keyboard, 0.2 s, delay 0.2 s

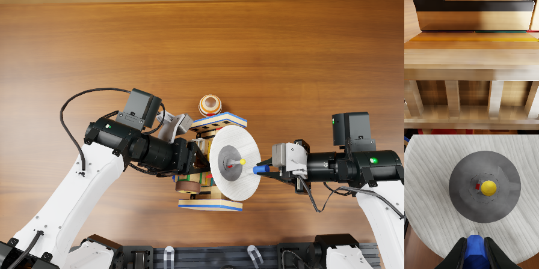R 125 699 150, -87 49 8, 6 -5 100, 17. L -15 730 160, 72 68 -12, 67 -73 -8, 63. Camera 903, 0 95 31, 100 0 0

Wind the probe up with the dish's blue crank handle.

R> w1 x14 L> j1 x11
